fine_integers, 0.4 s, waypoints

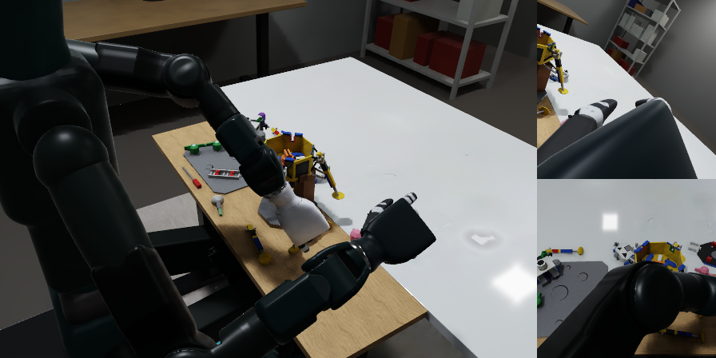R 479 -388 263, 76 65 -8, 59 -63 51, 22, tips -30 60 214, -22 99 207, -28 67 143, -46 80 131, -69 90 130. L 414 -191 35, 29 26 -92, 18 -96 -22, 38, tips 6 64 219, 0 121 214, 16 74 153, 34 84 140, 58 94 142. Camera -34 -789 747, 42 69 -58, 85 -52 -1
47930,-38789,26324,-18091,-12918,-20480,2172,-3007,6043,21365,-2230,9896,20692,-2794,6679,14323,-4578,7993,13078,-6918,8965,12999,41450,-19085,3474,-28514,-2082,-4605,3822,553,6408,21898,50,12115,21412,1566,7352,15290,3416,8419,14047,5816,9419,14215

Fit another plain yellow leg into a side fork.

47931,-38798,26323,-18098,-12905,-20490,2923,-3024,6124,21349,-2236,9847,20676,-2789,6683,14315,-4578,7993,13078,-6918,8965,12999,41774,-19040,3760,-28550,-2314,-4631,4572,553,6406,21898,65,12051,21409,1566,7352,15289,3416,8419,14047,5816,9419,14215
